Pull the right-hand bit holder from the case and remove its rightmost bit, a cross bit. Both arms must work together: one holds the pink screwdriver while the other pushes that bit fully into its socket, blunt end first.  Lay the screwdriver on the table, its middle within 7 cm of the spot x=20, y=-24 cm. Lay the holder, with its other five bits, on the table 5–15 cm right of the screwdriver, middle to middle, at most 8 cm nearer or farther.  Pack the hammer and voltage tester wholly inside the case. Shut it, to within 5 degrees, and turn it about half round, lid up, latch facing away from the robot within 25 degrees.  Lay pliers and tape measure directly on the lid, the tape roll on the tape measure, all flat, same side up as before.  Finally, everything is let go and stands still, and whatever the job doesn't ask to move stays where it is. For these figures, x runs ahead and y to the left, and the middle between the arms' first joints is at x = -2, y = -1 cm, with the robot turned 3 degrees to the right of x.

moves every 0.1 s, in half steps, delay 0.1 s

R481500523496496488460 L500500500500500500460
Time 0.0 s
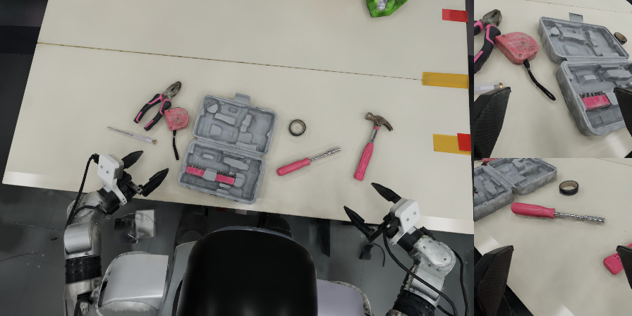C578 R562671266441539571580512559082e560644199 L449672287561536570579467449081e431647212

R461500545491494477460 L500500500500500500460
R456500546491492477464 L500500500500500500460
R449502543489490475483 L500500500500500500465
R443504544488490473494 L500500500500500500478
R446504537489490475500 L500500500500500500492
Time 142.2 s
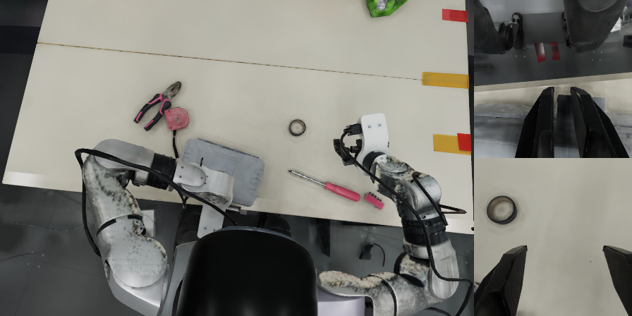C578 R558669298489578562599501515060e572633231 L481689260495599484402498517022e443628275

L492490499506508497521
L488496502506510497507
L488500502506512497500
L486500504506514497500
L492500501506510497500
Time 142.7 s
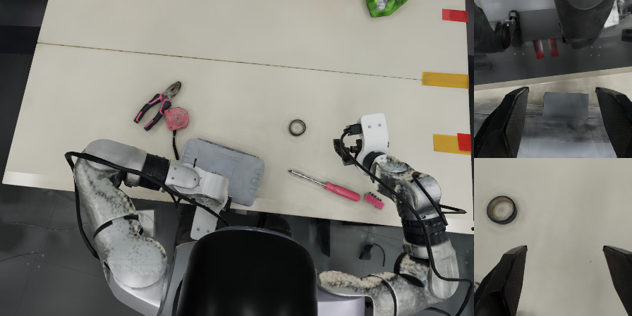C578 R558669298489578562599501515060e572633231 L479687261495599487402498521052e441626274

L498500500504506498500
hold
hold
hold
hold
hold
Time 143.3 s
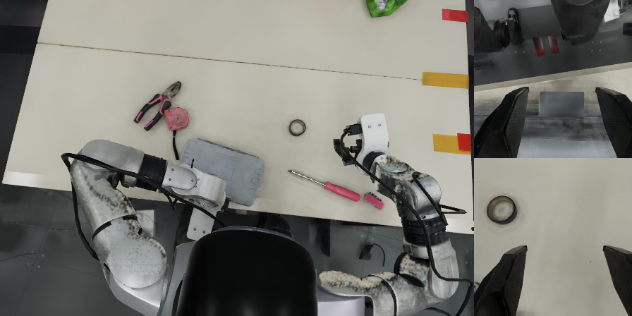C578 R558669298489578562599501515060e572633231 L478687261496599489403499524052e440626274

hold
hold
hold
L500506502502500500500
L501510506504500499500
L501512508
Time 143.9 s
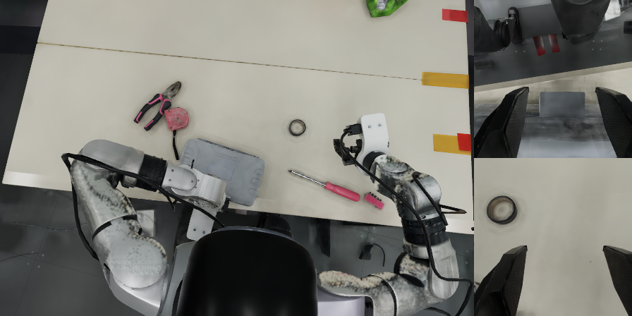C578 R558669298489578562599501515060e572633231 L478687261496599490403499525052e440626274

L501514510506500499500
L501514510
L501514508506500499500
L499510506
L499506504
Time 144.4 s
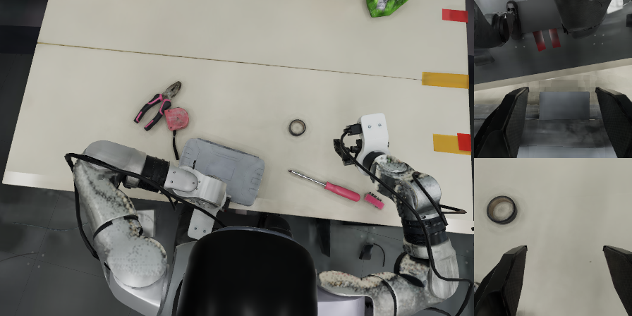C578 R558669298489578562599501515060e572633231 L478690262497600493404499526052e440627274

hold
hold
hold
L500502502500498500460
L500500502500498500460
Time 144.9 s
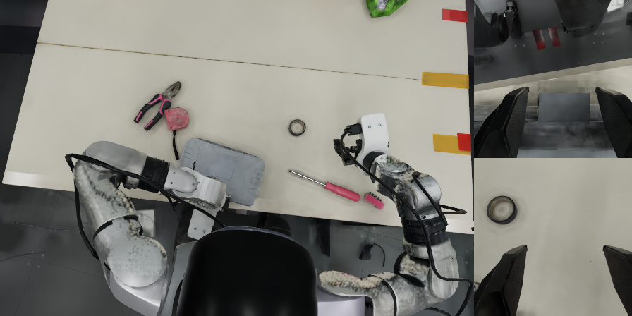C578 R558669298489578562599501515060e572633231 L478690263498600494403499526045e440627274

L500500502500498500463
L500500502500498500463
L500500502500498500463
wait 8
L515498504498484500490
L529496508498466500490
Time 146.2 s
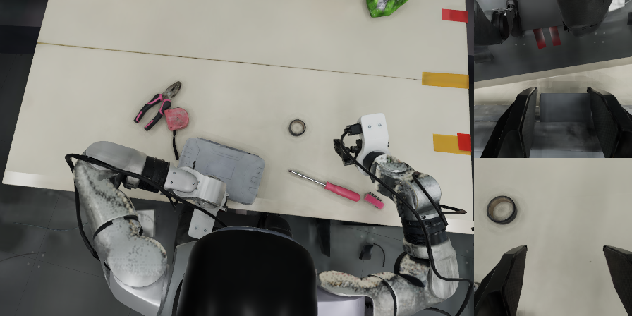C578 R558669298489578562599501515060e572633231 L479690263498600494403499524038e441628274

L538494511496454501490
L540494513496452501490
L540496515496452501490
L540496517498452500490
L539496519498452500490
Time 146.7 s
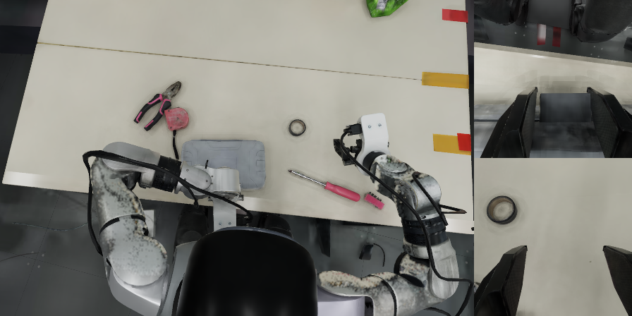C578 R558669298489578562599501515060e572633231 L488690266500600492400499492038e446632275

L539496521498452500490
L537496521498452500490e533502508
L535496524498450500490e533498508
L534498526498452500490
L534498526496452499490
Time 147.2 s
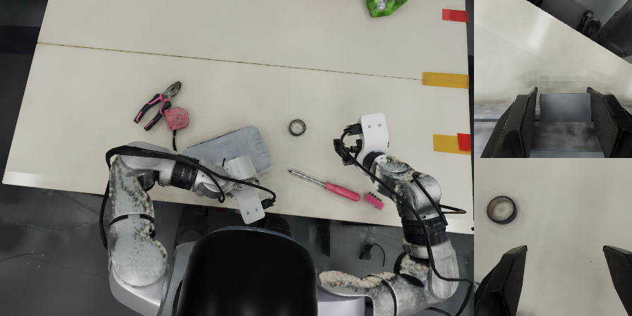C578 R558669298489578562599501515060e572633231 L496690270503600491410499457038e453634276

L532496530498450498490
L530496530498450498490
L528498531498452498490
L528498533498452498490
L526496533498452498490
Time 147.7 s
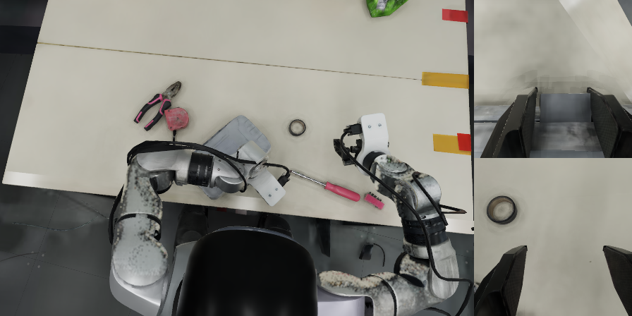C578 R558669298489578562599501515060e572633231 L503690276506599492431498427038e459636275

L524496533498452496490e528498500
L521496536499452496490
L518496534498452498490
L519496536500452498490
L519496536499452496490
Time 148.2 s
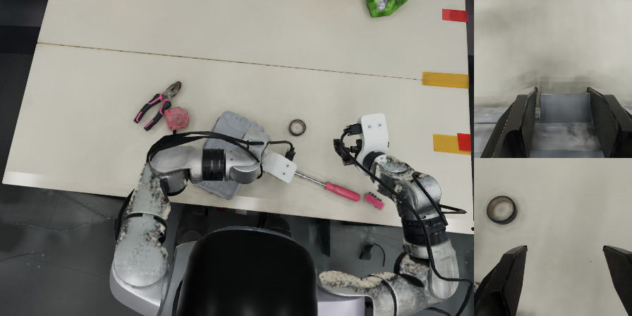C578 R558669298489578562599501515060e572633231 L508690283510599494462498408038e465637275

L513494539501452496490
L511496539499452496490
L509496537502452498490
L505496538502452498490
L503496536502454498490
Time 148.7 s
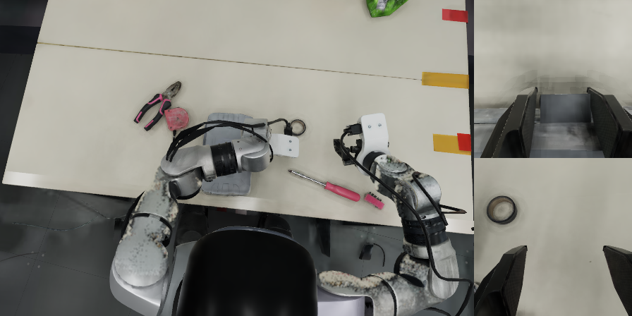C578 R558669298489578562599501515060e572633231 L511690291513599498499498400038e471638273

L503496536501454496490
L499496536502454498490
L495496537502454498490
L490496536502454500490
L488496536504454499490
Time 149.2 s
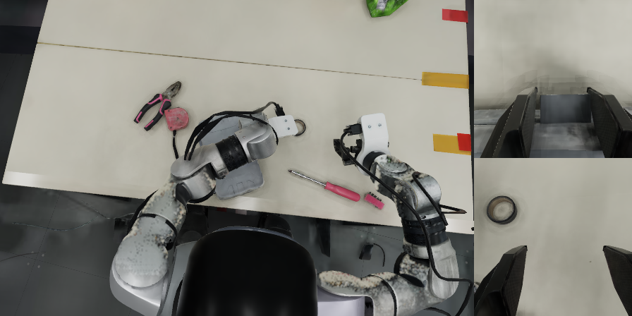C578 R558669298489578562599501515060e572633231 L511690298515599503534497406038e476637272

L486496534504454499490
L486496532504454499490
L484496530504454499490
L482494531504454499490
L480494529504454499490
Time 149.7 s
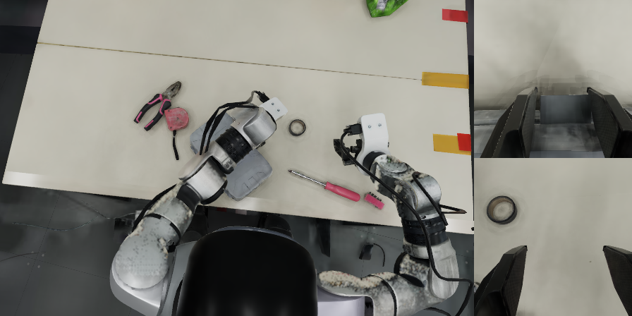C578 R558669298489578562599501515060e572633231 L508690305514599509566497425038e479636271

L479494527506456499490
L479494527506456499490
L477494527506456499490
L484494520506472501490
L486494518506474501490
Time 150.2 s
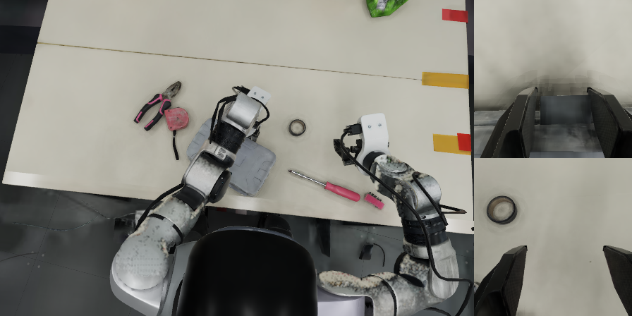C578 R558669298489578562599501515060e572633231 L503690309511599513588497452038e480635271

L486494518508474503490
L484492520508474501490
L490492517508484501490
L490492517508484503490
L488492518508482503490
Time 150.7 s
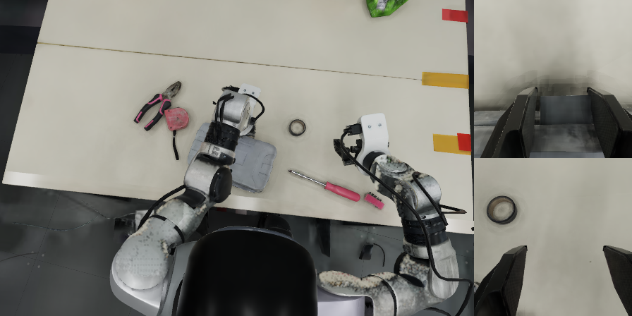C578 R558669298489578562599501515060e572633231 L500690311508599515595497469038e481636271

L486492520508478503490
L486492520508478503490
L492492517508488503490
L496492517508496503490
L498492514508500503490
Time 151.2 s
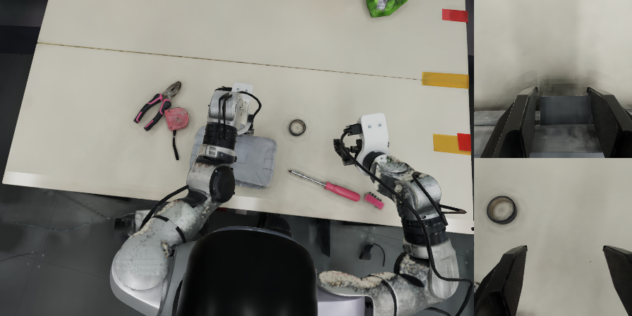C578 R558669298489578562599501515060e572633231 L498690312506599516598497483038e482636270

L498492514508502503490
L498492514508502503490
L498492514508502503490
L498492514508502503490
L498492514508502503490
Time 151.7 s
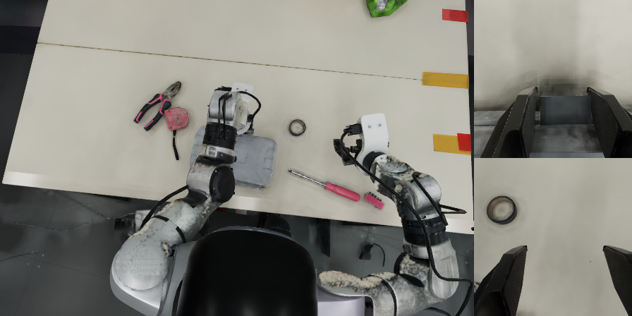C578 R558669298489578562599501515060e572633231 L498690312506599516598497483038e482636270

L498492514508502503533
L498492514508502503533
L498492514509502505527
L500488514509502505508
L500488514509502505500
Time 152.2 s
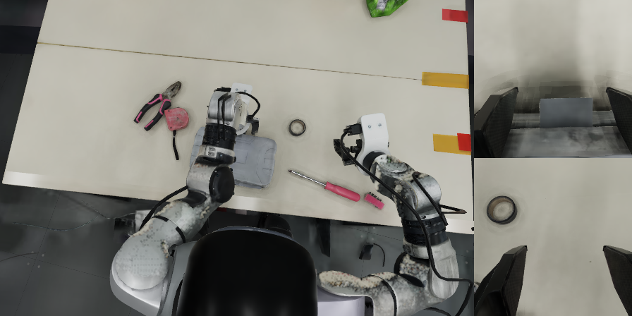C578 R558669298489578562599501515060e572633231 L498690312506598516599497483070e482636270

L502488514508502503500
L502488514508502503500
L502458514508502503500
L500430514506504503500
L486430518515504492500
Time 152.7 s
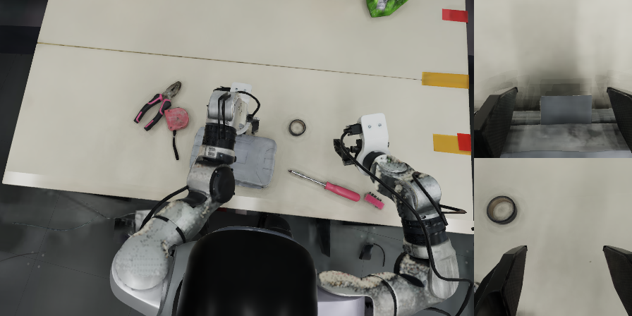C578 R558669298489578562599501515060e572633231 L498688312506598516599496484070e482637269

L462448519524504485500e521520473
L425464526527502490500
L412456540529504494500
L422458534528510494500
L457464526522512497500
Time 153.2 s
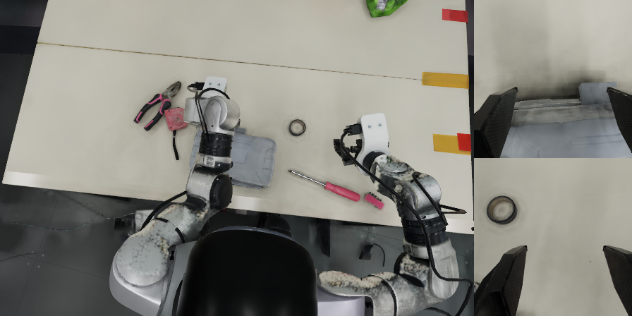C578 R558669298489578562599501515060e572633231 L486682314519595524598484485070e481641267

L459470523520518499500e484512498
L448476523518520500500e494506499
L422482522516518502500
L442484518513514504500
L442486516513518506500
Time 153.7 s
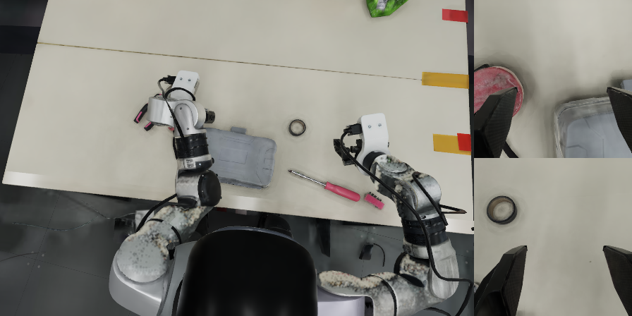C578 R558669298489578562599501515060e572633231 L473680317526591531595481476070e475644267

L432486519515524508500
L420484524519528508500
L442486520515522508500
L448488519515526510500
L452488520515530510500
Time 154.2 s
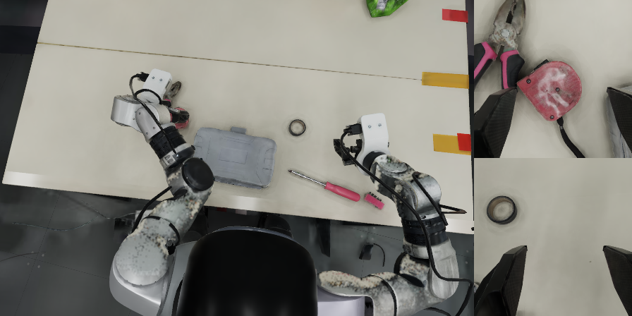C578 R558669298489578562599501515060e572633231 L458680319529589534592483464070e472642271

L448486523518530512500
L468486520515528508500
L474488517513526510500
L478490517511522511500
L480490517511520511500
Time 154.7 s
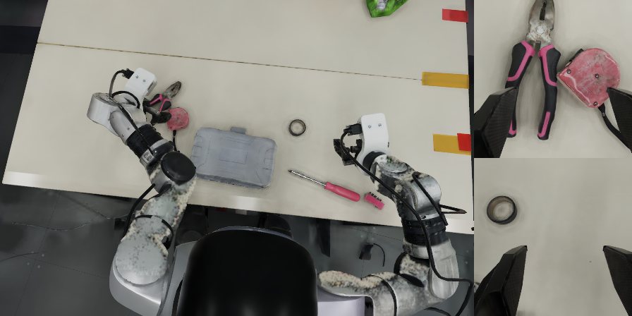C578 R558669298489578562599501515060e572633231 L448681320532588536586489450070e464641272

L484490516509518509500e467510494
L486488514509516509500e467510492
L490486515509516509500
L494484519509516507500
L488488516509516509500
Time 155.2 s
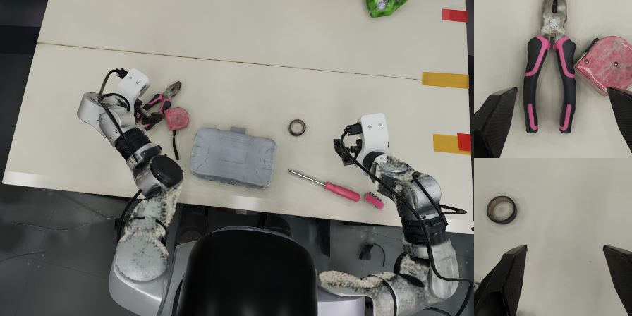C578 R558669298489578562599501515060e572633231 L443681321533587536582493443070e457643271

L494490513507514509500
L499488510507510507500
L499486510505506507500
L499486510505506507500
L499486510505506507500
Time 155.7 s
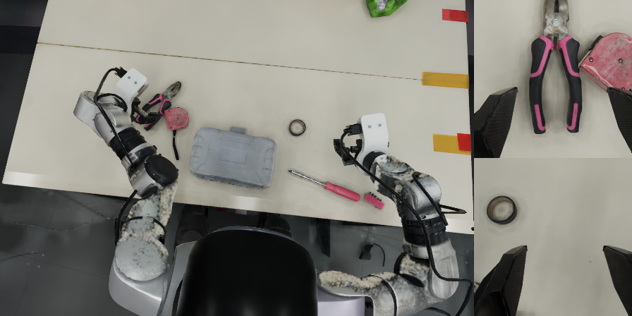C578 R558669298489578562599501515060e572633231 L442682321534587536580494440070e455643271

L499486510505506507500
L499486510505506507500
L497486510505506507500
L497488508505504505500
L499492506
L501492506
L501494506
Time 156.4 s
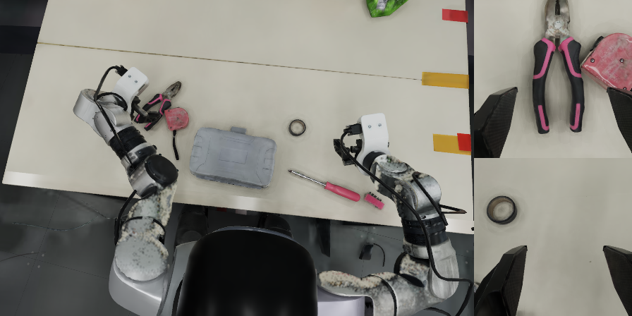C578 R558669298489578562599501515060e572633231 L442681322533587537578497438070e455643271

L501494504
L501492504
L501492504
L501494504
L501496504
L502496504
L502496504
L502496504
L502494504
L502496504
L502496504
L502496504
L502496504
L502496504
L502494504
L502496504
L502496504
L502496504
L502496504
L502494504
L502496504
L502496504
L501496504
L502496504
L502494504
L502496504
L502496504
L502496504
L502496504
L502496504
L502496504
L502496504
L502496504
L502496504
L502496504
L502496504
L502496504
L502496504
L502496504
L500496502
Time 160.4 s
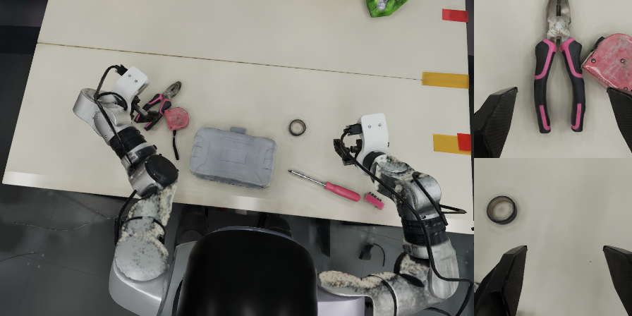C578 R558669298489578562599501515060e572633231 L442680322532587537578498438070e455643271

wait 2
L498514500511496493500
L496528501522494483500
L496526501518494486500
L498522502517496488500
L500524500513498488500
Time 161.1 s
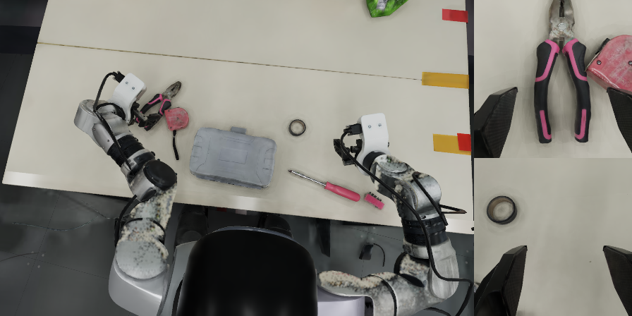C578 R558669298489578562599501515060e572633231 L442684323537581546579498439070e455645269

L500526498511498491500
L500522500507498493500
L500520500
L500520500
L500518500
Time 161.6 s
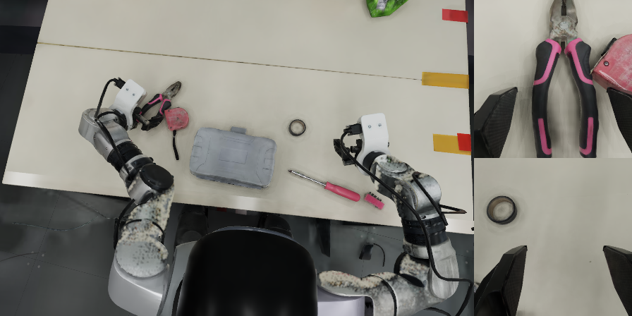C578 R558669298489578562599501515060e572633231 L442688323540576551580498440070e453647267

L500520498
L500520498
L498514496
L498510496
L498506496
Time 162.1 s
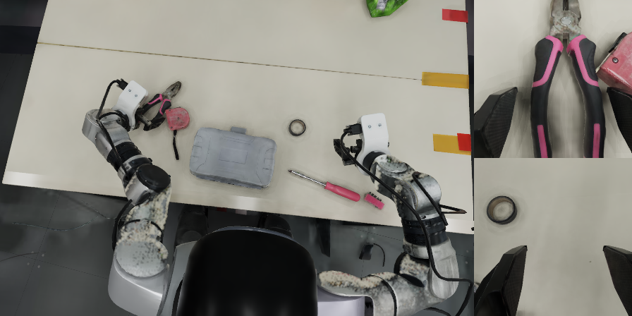C578 R558669298489578562599501515060e572633231 L442690324540576551580498440070e452646267

L497506494
L497506494
L497504494
L498504496
L498504496
L497504494
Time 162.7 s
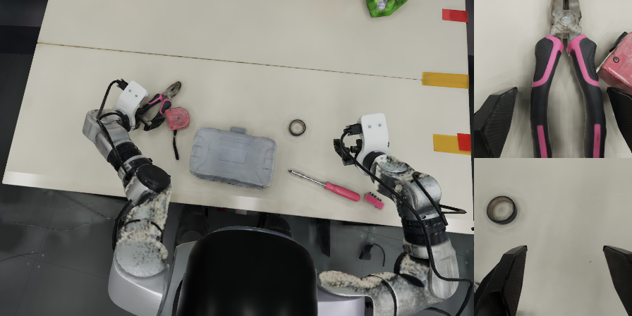C578 R558669298489578562599501515060e572633231 L443691324540576551580498440070e452647267

L497504494
L498504496
L497506494
L497506494
L498506496
L498506496
L497506494
L495504495
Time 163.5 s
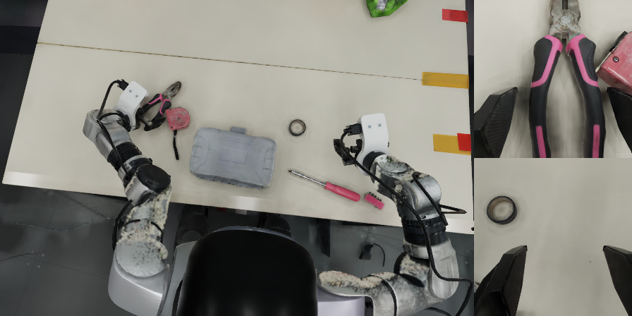C578 R558669298489578562599501515060e572633231 L443691324540576551580498440070e452647267

L496504497
L496504497
L497504494
L498504496
L496504497
L496504497
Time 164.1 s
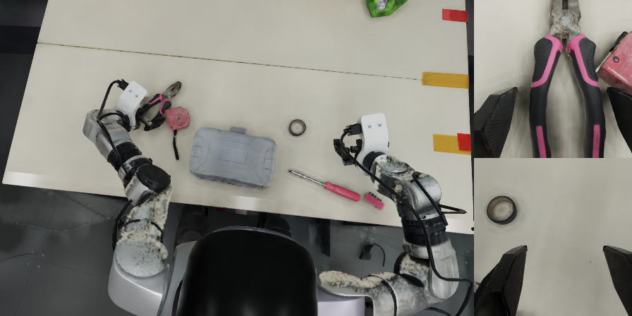C578 R558669298489578562599501515060e572633231 L443691324540576551580498440070e452647267

L495504495
L498504496
L498504496498498500472
L496504497498498500472
L496504497498498500485
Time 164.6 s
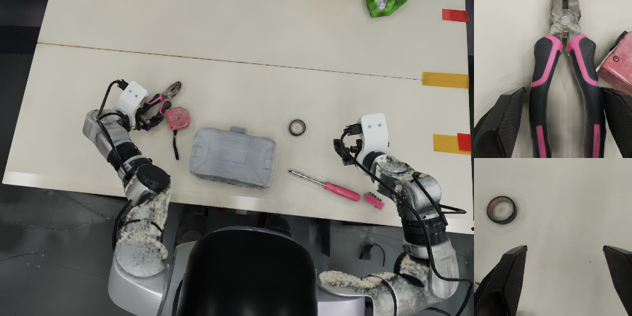C578 R558669298489578562599501515060e572633231 L443691324540576551580498440056e452646267

L498504496498500500489
L496504497498500500489
L496504497498498500489
L497504494
L497504494
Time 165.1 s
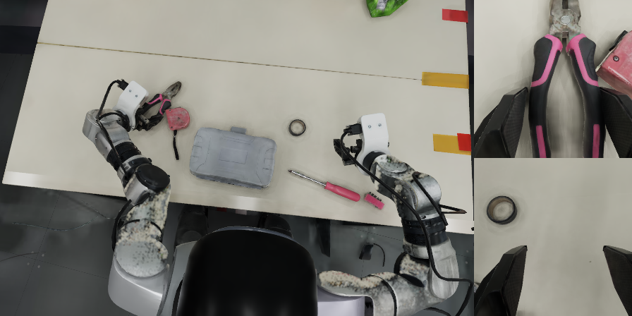C578 R558669298489578562599501515060e572633231 L443691324541576551580498440054e452646267

L496504497
L496504497
L496504497
L496504497
L498504496
L498504496
L496504497
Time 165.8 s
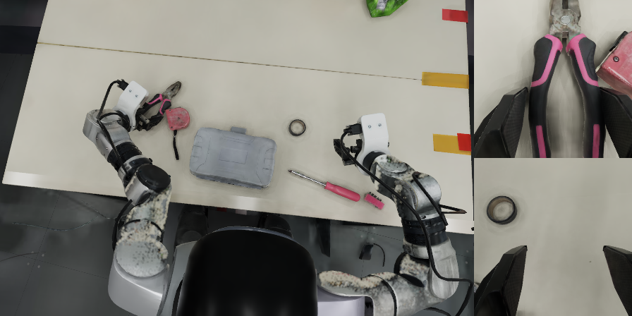C578 R558669298489578562599501515060e572634231 L443691324540576551580498440054e452646267

L496504497
L498504496
L498504496
L496504497
L495504495
L496504497
L496504497
L496504497
L498504496
L496504497
L496504497
L498504496
L498504496
L496502497
L498504496
L498504496
R474506513506498501500 L494492499
R449510529512498502500 L490482499
R436510536514498502500 L488474504
R438518536514500500500 L495458505
R438524536514500500500 L496446502502502502490
R440526534514500500500 L498444500
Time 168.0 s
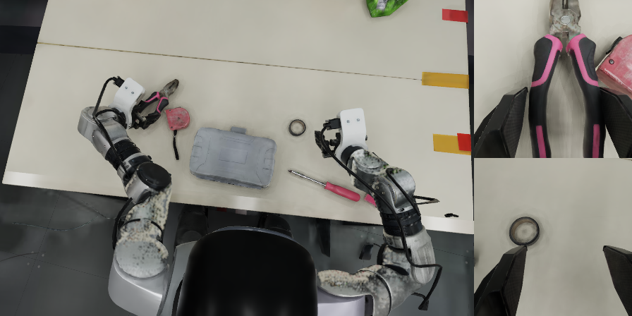C578 R546672305487572568599503516060e567640235 L442686324541576550580497440054e452646267

R442530534516500500500 L511452489499512504490
R444538535516500500500 L525460479497524506490
R448538533514500498500 L529464476495526509490
R468526518508498497500 L561462472497538504490
R485510508 L593456470496548499490
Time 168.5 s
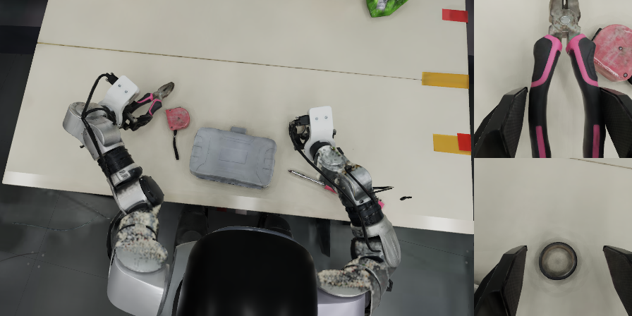C578 R534679312487564576599503515060e560649239 L441678319539581544574501433054e446649262

R492502503 L583462455496548501490
R494500501 L580468451496548499490
R492500501 L576474448496548497490
R492500501 L568476447497546494490
R492500501 L568480447497544492490
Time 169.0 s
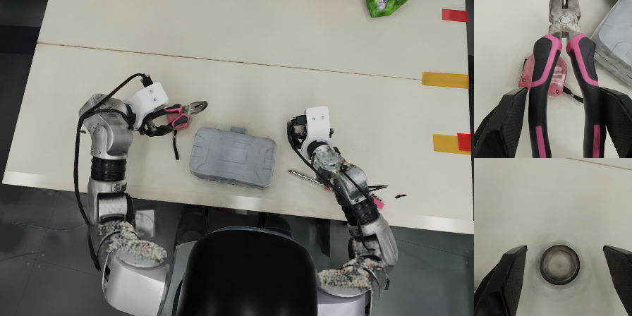C578 R534680313488563576599501515060e559649239 L458672309550583524544499410054e435646257

R490500501 L564482447499542492490
R492498501 L562484448501542492490
R492498499 L560488448501542490490
R490498499 L538488469503528492490
R492498499 L533492474503524492490
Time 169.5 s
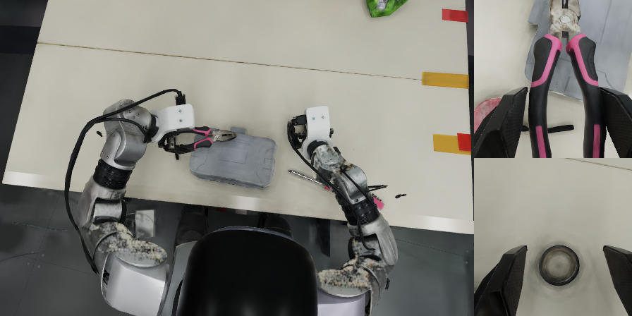C578 R534680313488563576599501515060e559649239 L472670297558581503512495401054e432644256

R490500499 L531494476503522492490e488488500
R490498499 L535496473503524490490e486486500
R492498499 L522494485503514492490
R490498499 L523492491505512489490
R490500499 L518494496507510491490
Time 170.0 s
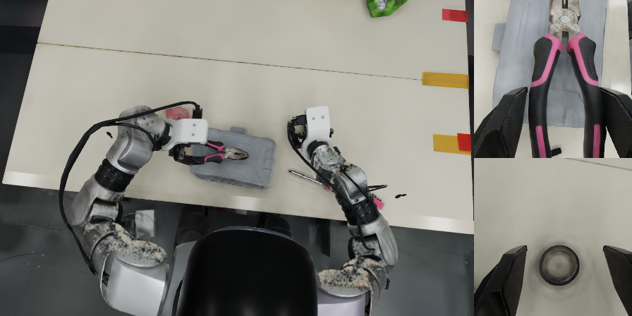C578 R534680313488563576599501515060e559649239 L478671290561579492494494400054e431643256

R490498499 L517496494505510491490e492490501
R490498499 L515496494505508491490e488484502
R490498499 L513496494503506492490
R490500499 L518492498505506489490
R490500499 L514492500505506491490
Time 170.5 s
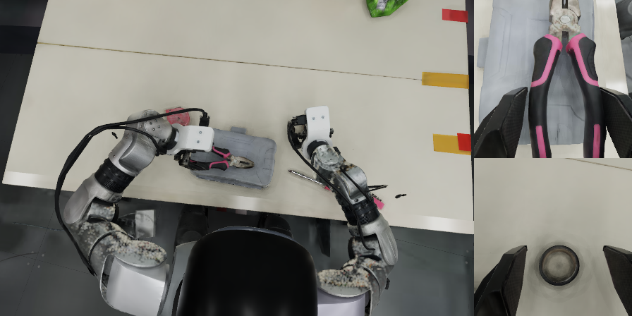C578 R534680313488563576599501515060e559649239 L481673287562577487486495401054e429641256

R492498499 L512492500505506493490e495488505
R492498501 L507490505505502493490e493486505
R492498501 L503490508503500494490
R492498501 L505488509503498494490
R492498499 L502488514503496496490
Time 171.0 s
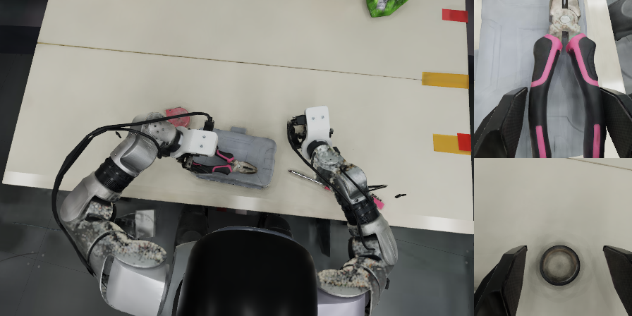C578 R534680313488563576599501515060e559649239 L483673285563576484481496402054e429640257

R492498499 L502486514505496495490
R494498501 L500486514505496495490
R494500501 L500486514503496496490
R496500499 L500486512503496496490
L500486514505496495490
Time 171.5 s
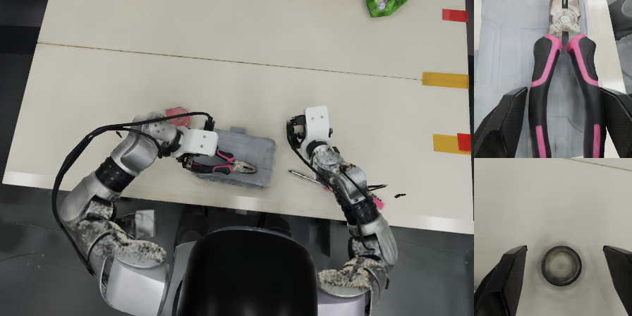C578 R534680313487563576599501516060e559649239 L483673285563576484481496402054e429640257

L502486512505496495490
L500488512505496495490
L500486512503496496490
L500488512503496496490
L500488512503496496490
L500488514505496495490
L500488512505496495490
L500486512505496495490
L500486512503496496490
L500488512503496496490
L500488512503494496490
L500488512503494496490
L500488512503496496490
L500486512505496495490
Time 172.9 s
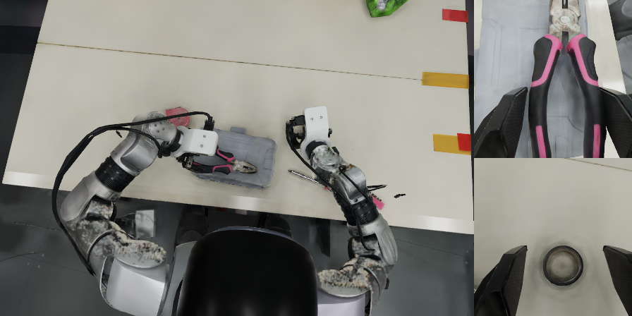C578 R533679313487563577599501516060e559649239 L483673285563576484481495402054e429640257

L502486512505496495490
L502486512505496495490
L500488512503496496490
L500488512503496496490
L500488512503496496490
L500488512505496495490
L500488514505496495490
L500486514505496495490
L500488512503496496490
L500488512503496496490
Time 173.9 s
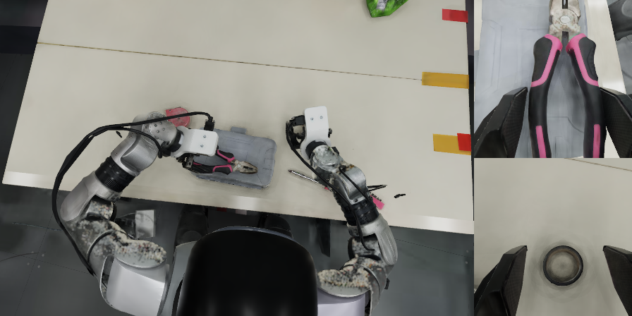C578 R533679313487563576599501516060e559649239 L483673285563576484481496402054e429640257

L500488512505496495490
L500486512505496495490
L500486512505496495490
L500488512503496496490
L500488512503496496490
L500488512503496496490
L500486514505496495490
L500486514505496495490
L500488512505496495490
L500488514505496495490
L500486512503496496490
L500488512503496496490
L500488514503494496490
L500488514503494496490
L500488512505496495490
L500486512505496495490
L500486512505496495490
L500486512503496496490
L500488512503496496490
L500488512503496496490
L500488514505496495490
L500488512505496495490
L500486512505496495490
L500488512503496496490
L500488512503496496490
L500488512503496496490
L500486512505496495490
L500488512505496495490
L500486512505496495490
L500486512503496496490
L500488512503496496490
L500488512503496496490
L500488512503496496490
L500486512505496495490
L502486512505496495490
L502486512505496495490
L500488512503496496490
L500488512503496496490
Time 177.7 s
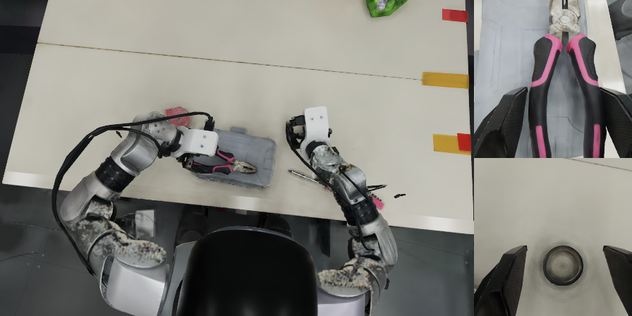C578 R533679313487563577599501516060e559649239 L483673285563576484480496402054e429640257

L500494514505494495490
L502498516505494493490
L502500516505494493490
L500502516505494495490
L500504516506494497490e496496501
L500502516506494497490e496494501
L500502514503494496490
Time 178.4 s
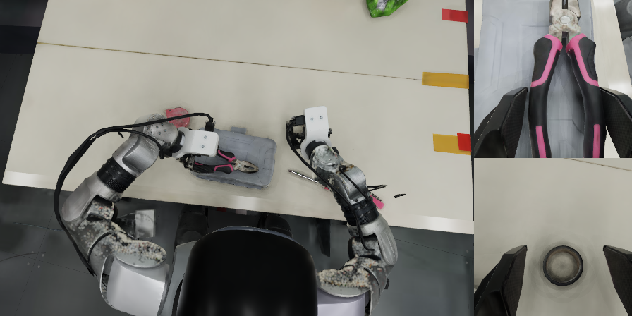C578 R533679313487563577599501516060e559649239 L483676286563576486482497402054e429641257

L504500516505496493490
L502500516505496493490
L500500514505496495490
L498498512505496495490
L500494512505496495490
